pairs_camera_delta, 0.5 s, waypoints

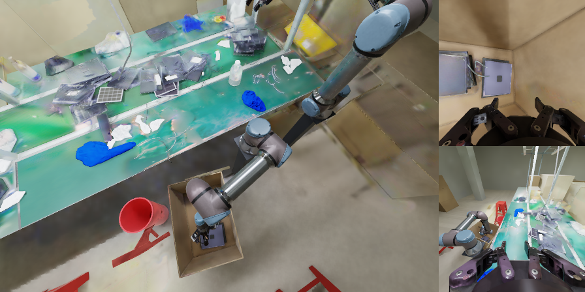R 147 -633 736, -62 68 39, -61 -74 30, 48. L -100 690 1236, 7 77 63, 18 62 -77, 88. Camera 1728, 0 -38 -93

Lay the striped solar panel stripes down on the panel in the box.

R: position x=+0 y=+0 z=+0 | L: position x=-5 y=-141 z=-145 rotation rx=+19.5 ry=-8.2 rz=-1.3
